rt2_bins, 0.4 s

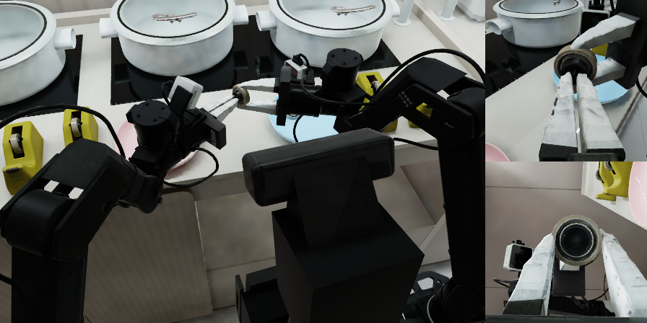R 422 -63 175, 40 92 0, 0 0 -100, 40. L 410 -33 174, 55 -83 0, -83 -55 0, 4. Camera -124 101 658, 61 -18 -77, -28 -96 0

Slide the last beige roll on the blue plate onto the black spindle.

0 124 130 129 128 128 127 255 128 128 128 128 128 127 255
